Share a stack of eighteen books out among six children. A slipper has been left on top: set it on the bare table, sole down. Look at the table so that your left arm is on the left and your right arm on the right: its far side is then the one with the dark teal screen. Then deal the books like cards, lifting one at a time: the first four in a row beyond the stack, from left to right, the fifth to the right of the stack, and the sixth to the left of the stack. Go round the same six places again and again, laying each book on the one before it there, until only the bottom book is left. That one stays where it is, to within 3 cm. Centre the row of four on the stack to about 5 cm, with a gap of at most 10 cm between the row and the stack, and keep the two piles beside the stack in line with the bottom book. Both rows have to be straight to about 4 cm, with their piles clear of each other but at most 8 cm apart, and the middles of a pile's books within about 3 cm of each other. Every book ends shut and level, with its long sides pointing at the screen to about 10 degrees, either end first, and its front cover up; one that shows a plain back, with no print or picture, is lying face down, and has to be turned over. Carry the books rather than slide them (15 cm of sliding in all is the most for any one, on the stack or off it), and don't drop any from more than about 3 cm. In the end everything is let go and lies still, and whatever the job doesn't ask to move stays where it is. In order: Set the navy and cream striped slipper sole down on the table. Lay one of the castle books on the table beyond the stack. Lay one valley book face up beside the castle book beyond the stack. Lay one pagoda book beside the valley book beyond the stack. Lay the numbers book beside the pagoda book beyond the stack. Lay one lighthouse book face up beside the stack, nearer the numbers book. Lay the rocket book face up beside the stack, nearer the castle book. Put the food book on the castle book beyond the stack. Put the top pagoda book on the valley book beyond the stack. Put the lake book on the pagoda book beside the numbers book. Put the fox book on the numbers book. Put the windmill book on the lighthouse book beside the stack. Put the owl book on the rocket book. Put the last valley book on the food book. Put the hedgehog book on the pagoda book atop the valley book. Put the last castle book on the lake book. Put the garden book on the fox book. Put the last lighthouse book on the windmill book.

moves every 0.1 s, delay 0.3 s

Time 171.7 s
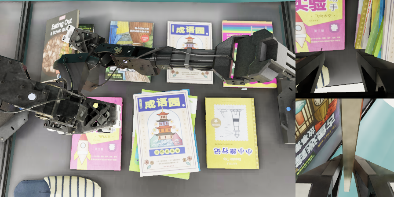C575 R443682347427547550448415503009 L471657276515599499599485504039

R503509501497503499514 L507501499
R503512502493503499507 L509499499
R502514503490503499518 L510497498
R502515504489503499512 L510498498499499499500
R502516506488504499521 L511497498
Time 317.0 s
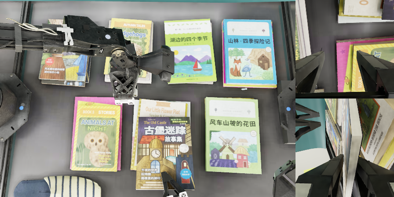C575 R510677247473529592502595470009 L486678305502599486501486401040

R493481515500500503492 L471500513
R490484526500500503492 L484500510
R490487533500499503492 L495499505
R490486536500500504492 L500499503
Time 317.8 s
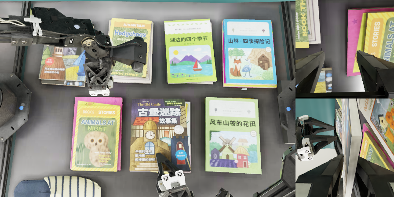C575 R506669260471529591498595470009 L472678310503599486501486401040

R498492528 L500499503
R500493531
R501493538500499503492
R503493544
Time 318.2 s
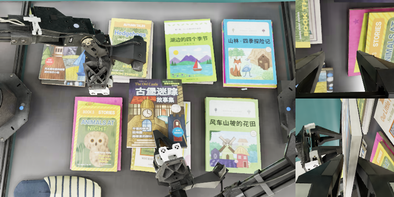C575 R505666273471528591497595469009 L472678310504599487502486401040

R506494543
R506494540499499501492
R509496539
R511498540
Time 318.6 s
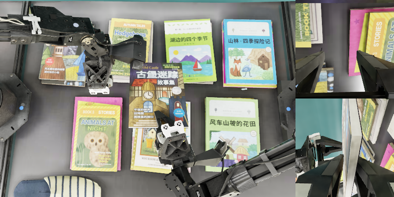C575 R506665286470529591495595469009 L472678311504599487502486401040

R513500537499499501492
R516501536498499500492
R518502535
R519502534499499500492
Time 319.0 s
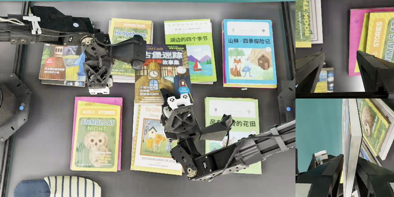C575 R510664300470530590495594467009 L472678311504599487502486401040

R521505533498499499492
R523506532498499499492
R524507530498499499492
R523510526498499498492
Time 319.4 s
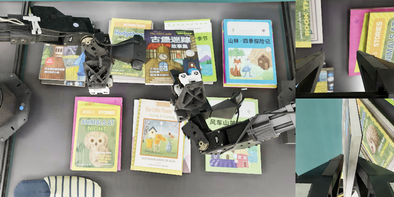C575 R517665312470533589495593464009 L472678311504599487502486401040

R521512520498499498492
R518512516498499498492
R514510513
R510512509
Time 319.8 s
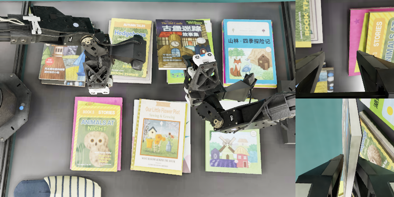C575 R525667322470537588496592461009 L472678311504599487502486401040

R507513506500500499492
R505514503
R504514503
R504514503
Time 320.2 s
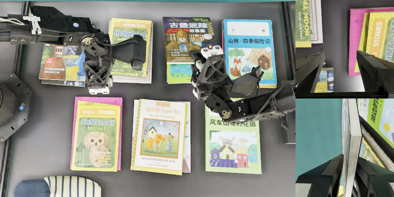C575 R530670326469538587496591459009 L472678311504599487502486401040

R504515503500500497492
R504516503500500497492
R503513503500500497492
R503512502500500496492
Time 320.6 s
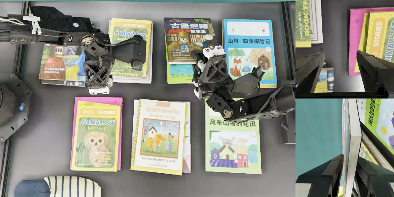C575 R531672327469538587495591458009 L472678311504599487502486401040

R502509501501500497492
R502509501501500497492
R502508501
R502508501
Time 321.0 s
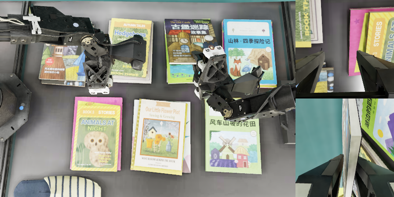C575 R532673327469539587496590457009 L472678311504599487502486401040

R502506501
R500503501
hold
hold
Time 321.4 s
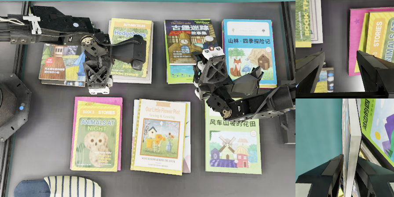C575 R532675327470540587498591458009 L472678311504599487502486401040

hold
hold
R500505503500501499492
R499510506500503499492
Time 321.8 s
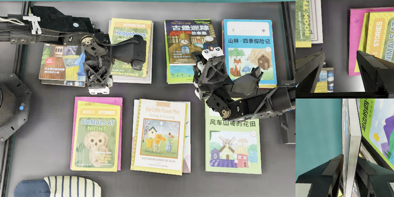C575 R532675328470539587498591458009 L472678311504599487502486401040

R499512505496502497514
R497510503493501495505
R497511499491499494515
R497511498490499495510
R497510498490499495520
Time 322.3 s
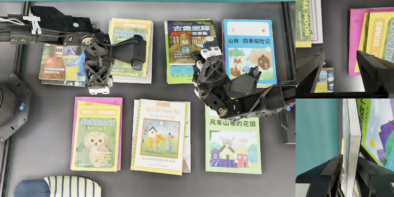C575 R532679329473542587501590457013 L472678311504599487502486401040

R497510498490499495515
R495508497489499495521
R495508497489499495514
R496505492491500497514
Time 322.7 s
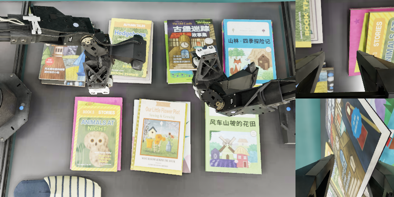C575 R532684329476553581510585448035 L472678311504599487502486401040

R495501486493500499508
R495496476495500500500
R494492466497499501500
R493489460498498502500
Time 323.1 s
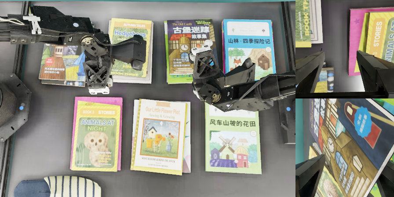C575 R533687328481563575517578440057 L472678311504599487502486401040

R494489460498499502500
R495478468498501504500
R497470476498502505500
R496473481496506509500
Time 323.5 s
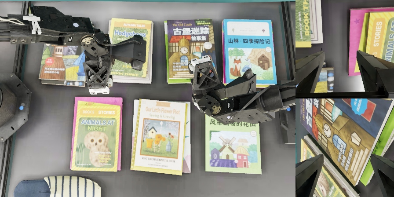C575 R532686318481565574518576438059 L472678311504599487502486401040

R495482481495508512500
R493491480495511515500
R491496480494513517500
R490499480494513518500
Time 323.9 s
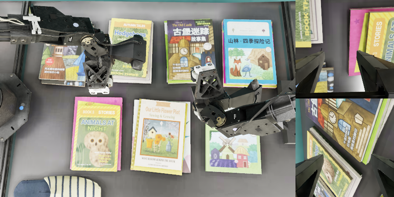C575 R532679312481564574510577436059 L472678311504599487502486401040

R490502480495513517500
R490502479495513517500
R490500479495513517500
R490500478495513517500
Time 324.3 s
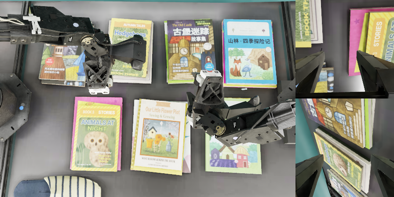C575 R530677307481564575483573434059 L472678311504599487502486401040

R490500478495513517500
R490500478494513517500
R490499478494513516500
R490499477495513516500
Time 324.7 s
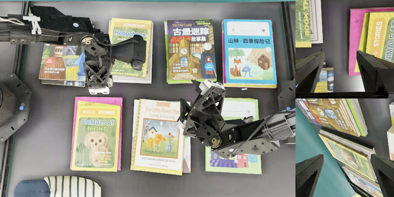C575 R527677301481562576456564437059 L472678311504599487502486401040

R491499477495513517500
R491498476495513518500
R490498475494513518500
R490498476494513517500
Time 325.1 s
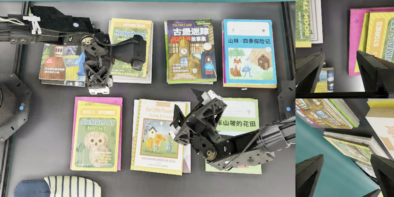C575 R524677296482562577434550444059 L472678311504599487502486401040

R491498475494513517500
R491498475494513517500
R491498475495513517500
R491498474495513518500
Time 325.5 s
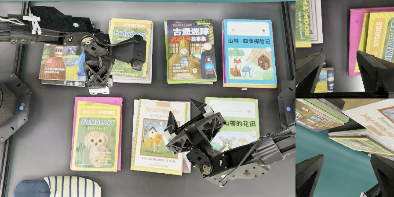C575 R522677290482561577416532456059 L472678311504599487502486401040

R491497474494513518500
R491497473494512518500
R491497474494513518500
R491497473494513518500
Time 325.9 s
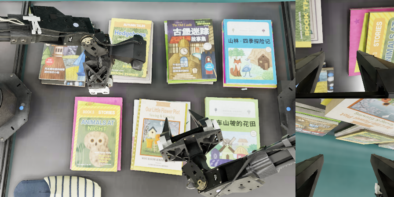C575 R520676283483560578405511471059 L472678311504599487502486401040

R491498474494513518500
R492498473494513518500
R492498473493513518500
R491498472493513518500
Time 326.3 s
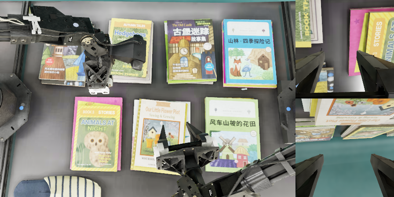C575 R517676277484559579401489488059 L472678311504599487502486401040

R491499473494513518500
R492499473494513518500 L512500499500501501500
R492499473494513518500 L523499498
R491500472493513519500 L530501496501503502500
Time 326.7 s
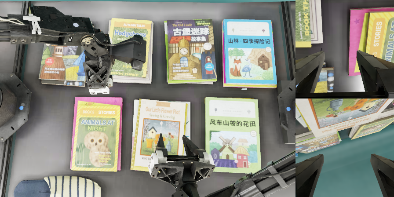C575 R515676270485559579405469505059 L472678311504599487502486401040

R491500473493513519500 L532502493501503502500
R492501473493513519500 L532503493500504502500
R492501473493513519500 L532504493500503502500
R492502474493513519500 L531505492500503502500
